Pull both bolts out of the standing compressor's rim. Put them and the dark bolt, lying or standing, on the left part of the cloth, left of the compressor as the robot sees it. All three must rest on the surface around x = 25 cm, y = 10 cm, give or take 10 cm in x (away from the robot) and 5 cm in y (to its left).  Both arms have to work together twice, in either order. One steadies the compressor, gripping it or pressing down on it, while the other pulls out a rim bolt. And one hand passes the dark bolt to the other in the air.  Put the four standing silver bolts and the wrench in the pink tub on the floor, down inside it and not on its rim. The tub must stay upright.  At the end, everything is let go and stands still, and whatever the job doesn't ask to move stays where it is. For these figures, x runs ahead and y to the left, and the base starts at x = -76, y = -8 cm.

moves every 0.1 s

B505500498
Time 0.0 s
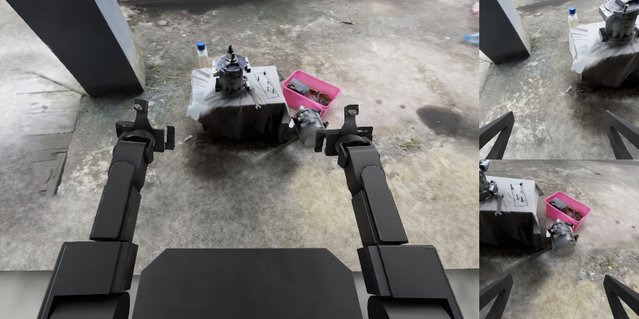C560 R571634350510552585599486497099e576611233 L434632354492551586599517500099e427611236

B510499500
B515499500
B519499500
B520499500
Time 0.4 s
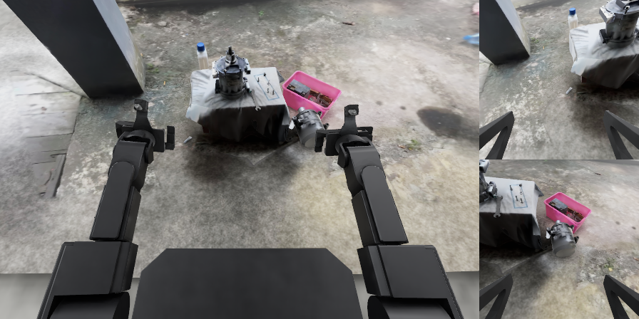C560 R573631351508552585599486499099e580608234 L436628352490551585599517501099e431607234

B521498500
B520498501
B520498501
B520498501
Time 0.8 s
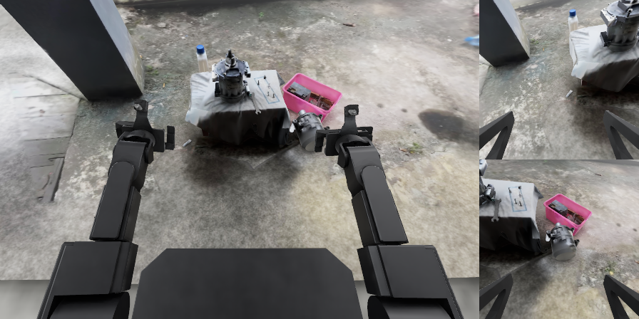C560 R573630352508552585599486499099e580607234 L436627352490551585599517502099e431606234

B520498501
B520498501
B520498501
B520497501
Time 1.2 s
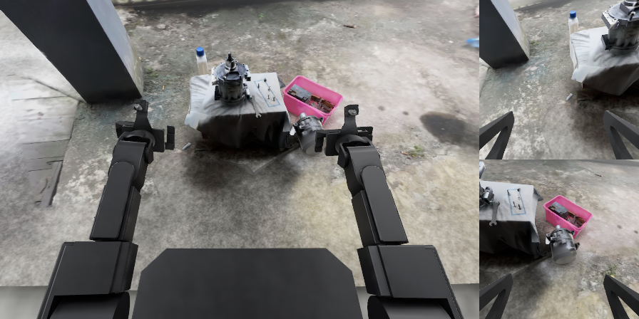C560 R571628349508552585599486499099e578605231 L434625350490551585599517501099e429604232

B520497501
B521497501
B521498501
B521498501
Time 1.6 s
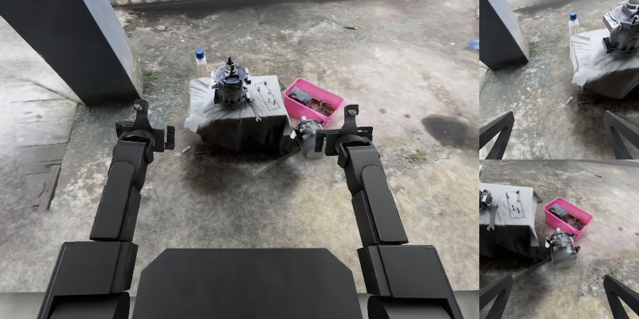C560 R574627355508552585599486499099e581604237 L437625356490551585599517501099e432604237

B520498501
B520498501
B520497501
B520497501
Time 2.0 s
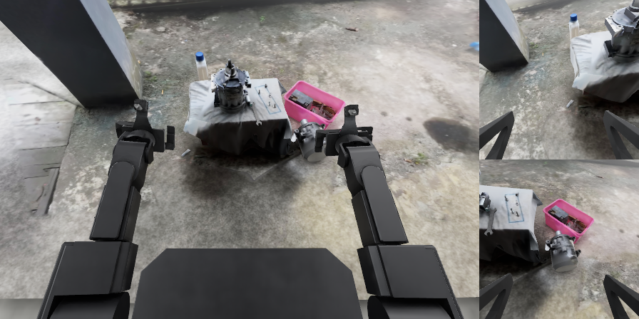C560 R574629353507552585599486500099e582606235 L437626352489551585598517502099e433605234

B520497502
B520498502
B520498501
B520498501
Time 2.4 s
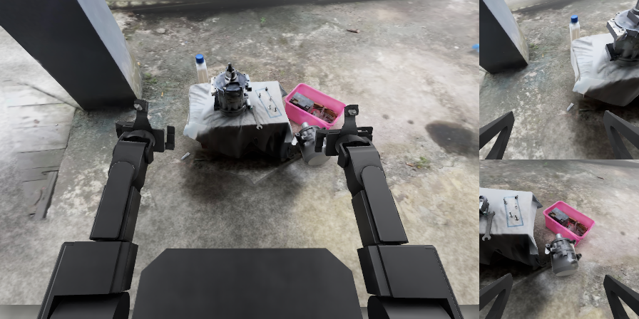C561 R573631352509552585599486498099e579609234 L436629353490551585599517501099e430608235

B520498501
B520497501
B520497501
B521497501
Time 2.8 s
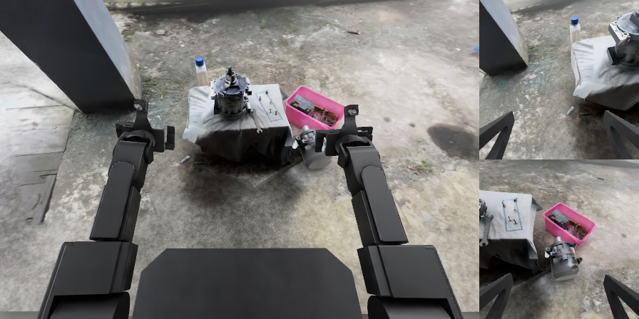C560 R576632351509552585599486498099e582609233 L439629353490551585599517501099e433608235

B521498501
B521498502
B520498502
B520498501
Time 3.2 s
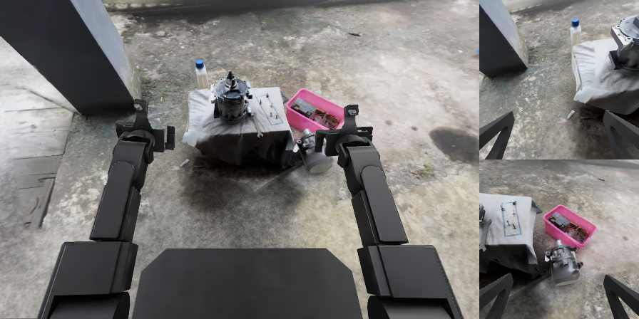C560 R573630352508552585599486499099e581607234 L436627352490551585599517502099e432606234

B520498501
B520497501
B520497501
B520497501
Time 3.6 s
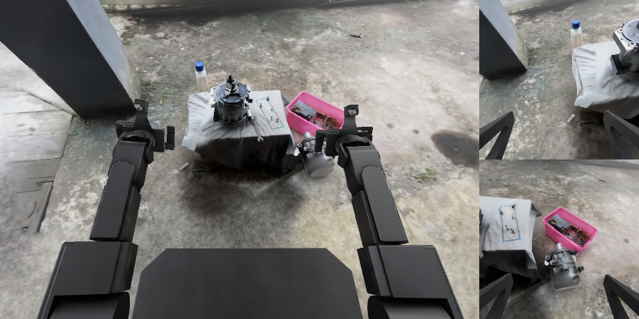C560 R573627355508552585599486499099e580604237 L436624356490551585599517501099e431603238

B520498501
B520498501
B520498501
B521498501
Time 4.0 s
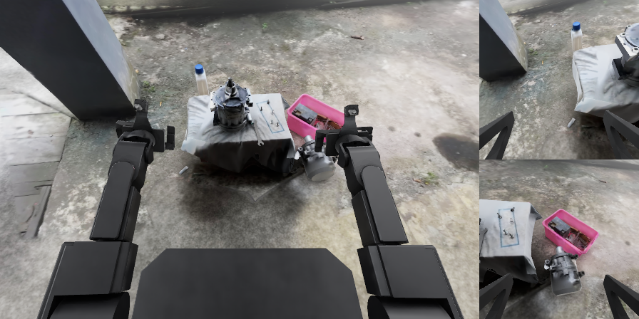C560 R571629351508552585599486499099e579607233 L434627352490551585599517501099e429606234

B521498501
B521497502
B520497502
B520497501
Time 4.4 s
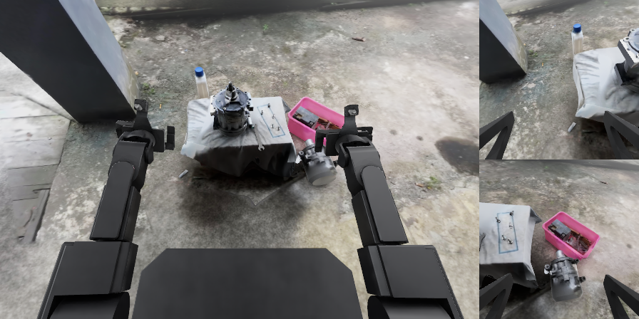C560 R574631350508552585599486499099e581608232 L437628352490551585599517501099e432607233

B520498501
B520498501
B520498501
B520498501
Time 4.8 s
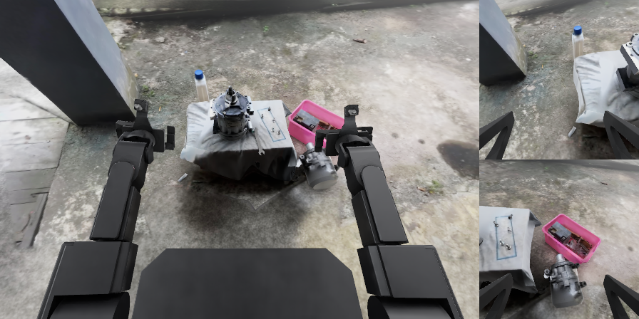C560 R574631349509552585599486498099e579608231 L437628352491551585599517500099e430607234

B520497501
B520497502
B520497502
B520498501
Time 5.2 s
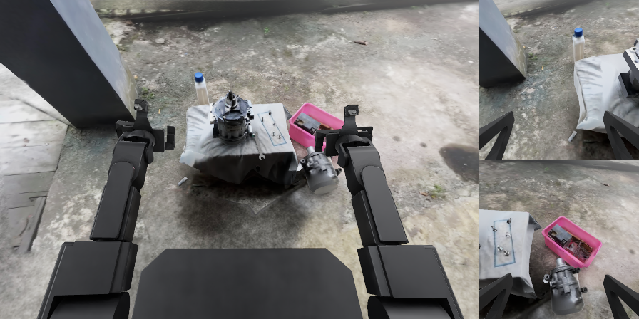C560 R575629351507552585599486500099e584606233 L438627350489551585598517503099e435606232

B520498501
B520498501
B521498501
B521498501
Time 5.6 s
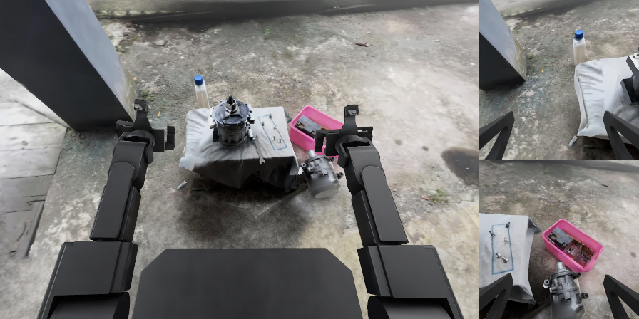C560 R572631352509552585599486498099e577608234 L434629355491551585599517500099e428607236

B521497501
B520497501
B520497501
B520498501
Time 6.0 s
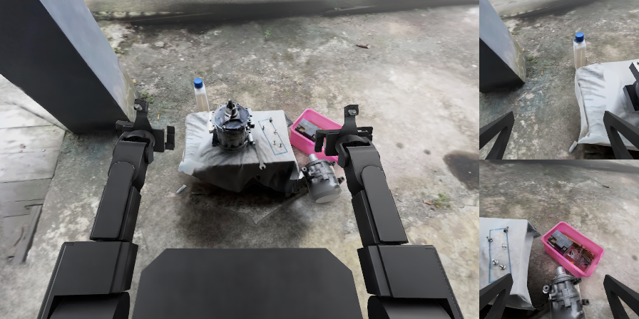C560 R575629352509552585599486498099e581606234 L438626354491551585599517500099e432605236

B520498502
B520498502
B520498501
B520498501
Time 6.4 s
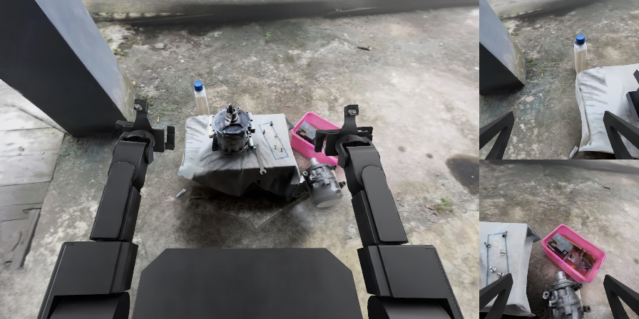C560 R572629344509552585599486498099e578606227 L435627347491551585599517500099e429605228

B520497501
B520497501
B520497501
B520498501
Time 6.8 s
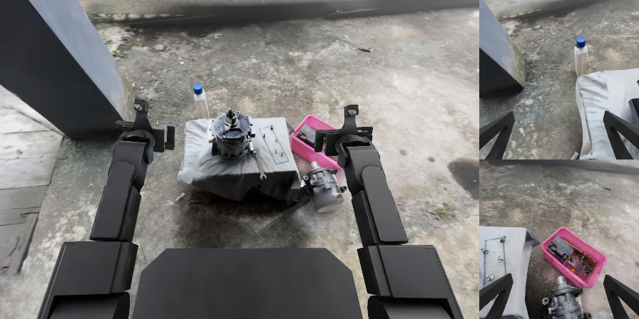C561 R576632347509552585599486498099e582609229 L439629349491551585599517501099e433608231

B521498501
B521498502
B521498502
B520498501
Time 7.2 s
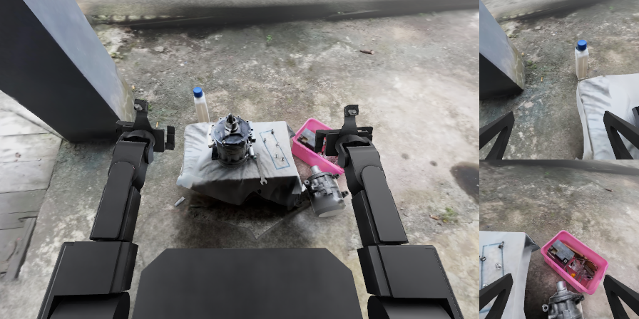C561 R577628349508552585599486499099e584606231 L440626349490551585599517501099e435605231

B520498501
B520497501
B520497501
B520497501
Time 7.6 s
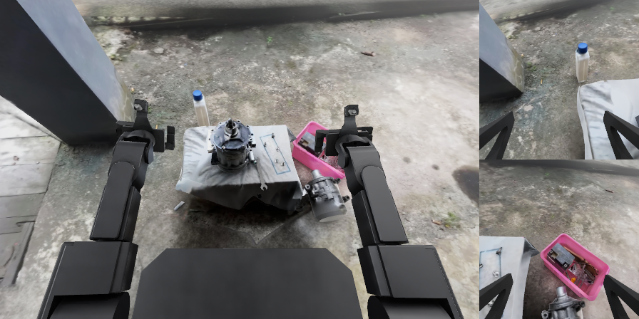C560 R571631349509552585599486498099e577608231 L433628350490551585599517501099e428607232

B520498502
B520498501
B520498501
B520498501
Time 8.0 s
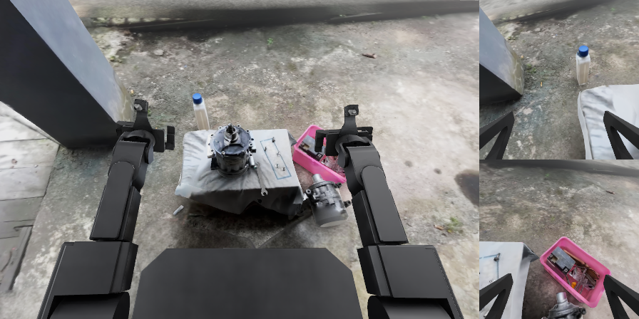C560 R575628354509552585599486498099e581605236 L438625356491551585599517500099e432604238

B520498501
B520498501
B520497502
B521497502
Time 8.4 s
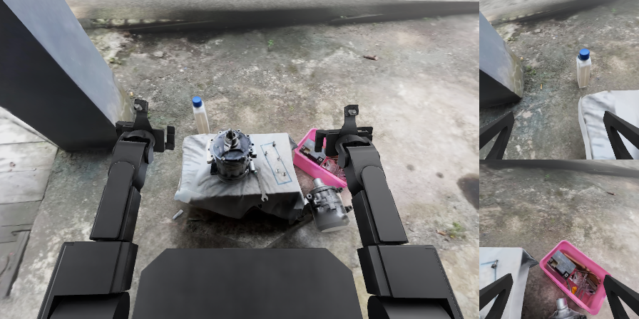C561 R576631352509552585599486498099e583608234 L439629354490551585599517501099e434607235

B521497502
B521498501
B520498501
B520498501
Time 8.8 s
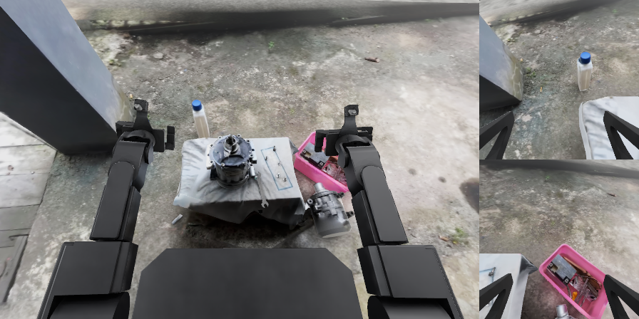C561 R574630350508552585599486499099e581607232 L436627350490551585599517502099e432606232

B520498501
B520498501
B520498501
B520498501
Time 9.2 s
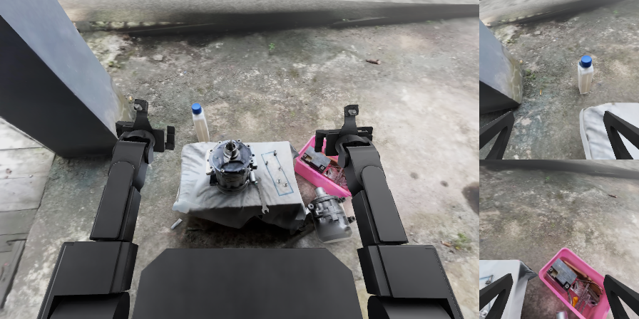C560 R570632347508552585599486499099e576609229 L432630348490551585599517501099e427609230

B520498501
B520498501
B520497501
B520497502
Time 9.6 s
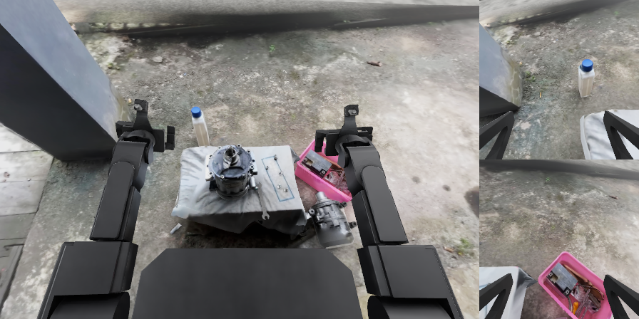C560 R575634349508552585599486499099e582611231 L438632350490551585599517501099e433610232

B520497502
B520498501
B521498501
B521498501
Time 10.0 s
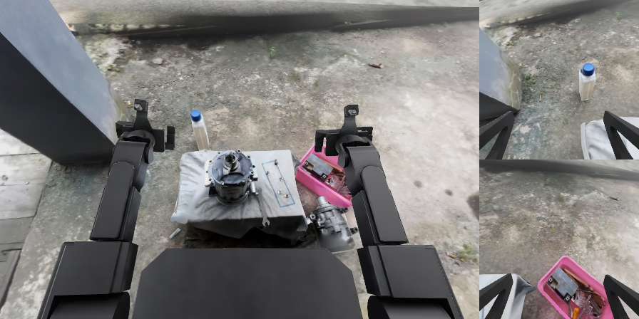C561 R577627350508552585599486499099e584604232 L440625351490551585599517501099e435604233

B521498501
B520498501
B520498501
B520498501
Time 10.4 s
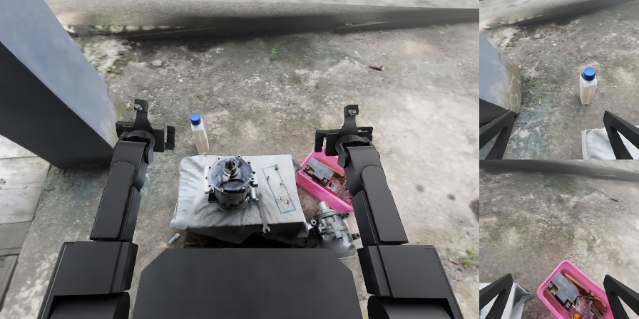C560 R572630352508552585599486499099e579607234 L435627353490551585599517501099e430606235

B520498502
B520498502
B520498501
B520498501
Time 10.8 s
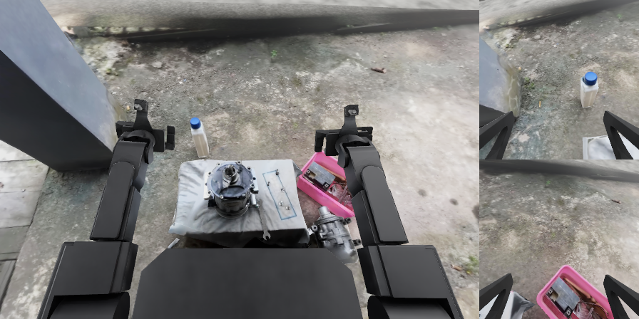C560 R572628353509552585599486498099e579605235 L435626354490551585599517501099e430605236

B520498501
B515498501
B510498501
B506498500
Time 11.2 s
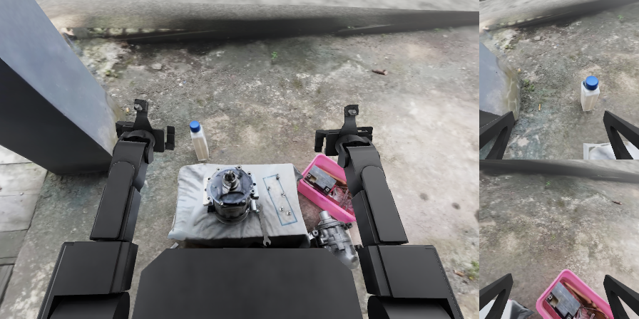C560 R573627351508552585599486499099e580604233 L436625351490551585599517502099e431603233

hold
hold
hold
hold
R487499494500490502500 L510499490498503500486
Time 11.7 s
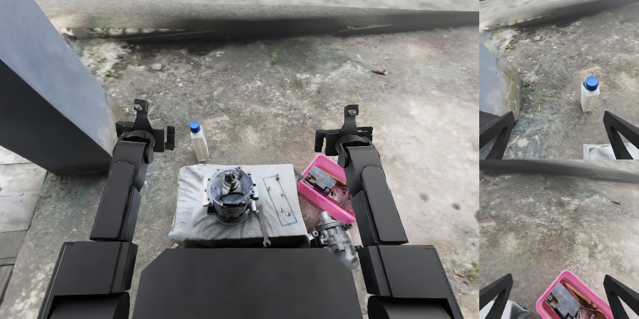C560 R571627351504552585599488502099e582604232 L436625351490552585599517501096e431604232

R474499488501481503500 L520500480496506499486
R466498478501471502487 L535497466496510498470
R453498472501463505487 L544496458495512498477
R451496471503460505486 L548494454494513498471
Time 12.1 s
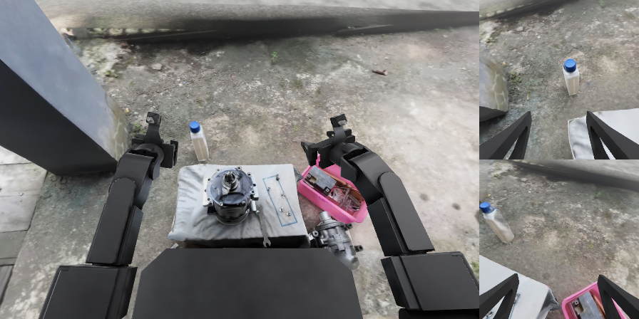C560 R553627342461549578588496547084e593600231 L448627337501561580598515487056e431604222

R450497471502460505493 L550492454494514497483
R450503472500460504493 L551490454495514496481
R449500477501459505500 L551491453495514496490
R450500478501459505500 L552492453495514496490
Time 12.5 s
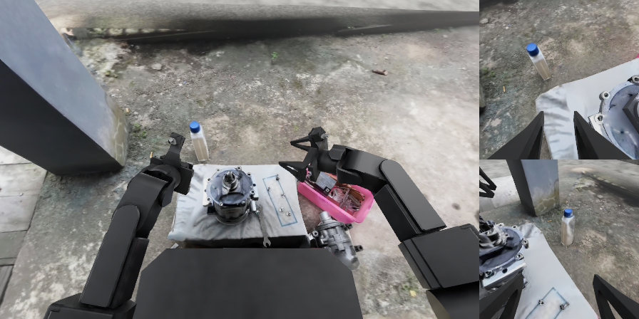C560 R530625327417540539543501590076e602593243 L466627318517569571594510467032e432603211

R451503477500460505500 L553492453494513496495
R454505477500462504500 L551492455494513496500
R453504479500464505500 L549492457495513496500
R459501484499472504500 L537493467496509496500
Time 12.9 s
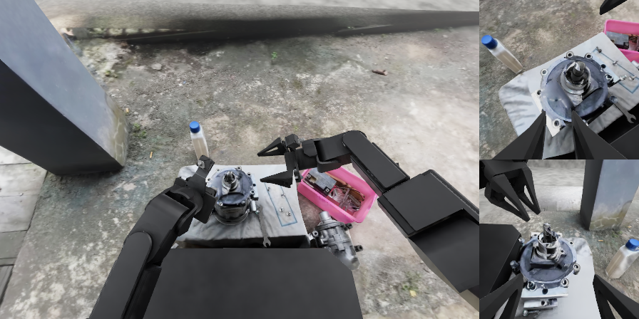C560 R511625317406532490490500599076e598587265 L484626301531574559587503451028e434602203

R469500489499480502500 L529493476497506496500
R487503493500490500500 L517493488499504498500
R496503498 L509494495
Re502496504 L505495498
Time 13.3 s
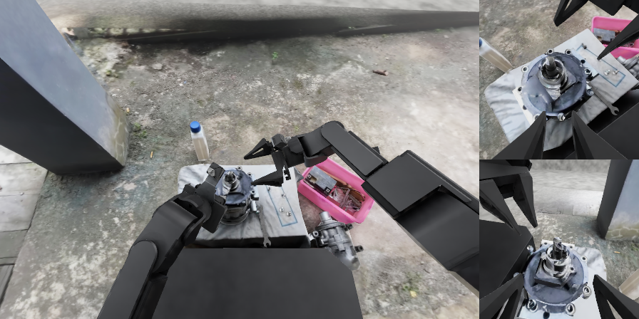C560 R505625315407530478477500597076e593584274 L489626297534575556585501448028e436602201

Re502496503 L504496498
R502502500 L504496498
R504500503 L504496498
R503499503 L504497498
